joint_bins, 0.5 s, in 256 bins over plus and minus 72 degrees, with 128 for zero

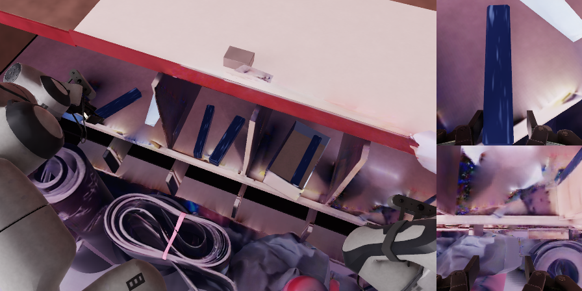R joints -24 14 24 -164 20 196 -19, 427 -275 131, 33 -1 -94, -4 -100 0, 59. L joints 58 63 -18 -80 -14 144 94, 582 706 36, 35 -23 -91, -54 -84 0, 56. Camera 43 58 1047, 48 16 -86, 33 -95 0

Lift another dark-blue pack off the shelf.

128 128 128 128 128 128 128 173 127 124 130 125 129 126 126 163
